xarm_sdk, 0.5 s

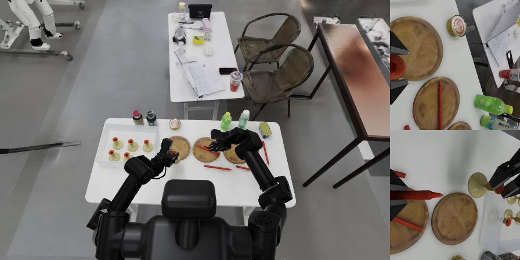R 532 -112 170, 4 60 -80, 99 8 11, 11. L 497 101 164, 69 -33 -64, -43 -90 0, 33. Camera -109 -12 1338, 55 0 -84, 3 -100 2
right.set_servo_cartesian([532.2, -112.2, 169.8, 172.2, -36.6, 99.3])
right.set_gripper_position(90)
left.set_servo_cartesian([497.2, 100.8, 164.3, -179.9, -49.9, -25.3])
left.set_gripper_position(264)

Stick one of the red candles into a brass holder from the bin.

right.set_servo_cartesian([504.3, -27.6, 214.8, 175.2, -61.0, 95.1])
right.set_gripper_position(0)
left.set_servo_cartesian([488.7, 32.7, 96.0, -180.0, -49.7, -38.1])
left.set_gripper_position(156)
